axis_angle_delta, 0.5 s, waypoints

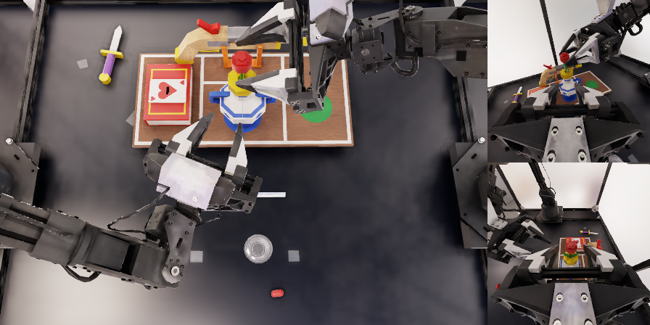R 148 0 219, 2 94 -35, 100 -1 2, 58. L 68 30 184, 92 -32 -23, -34 -93 -8, 37. Camera -131 -2 693, 27 1 -96, 0 -100 -1

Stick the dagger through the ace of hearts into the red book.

right position: -0.1 -2.5 1.0; rotation: -0.61 0.73 0.32 0.2; gripper: 5.8
left position: 4.8 4.1 -1.2; rotation: 0.57 -0.26 -0.78 35.1; gripper: 3.6
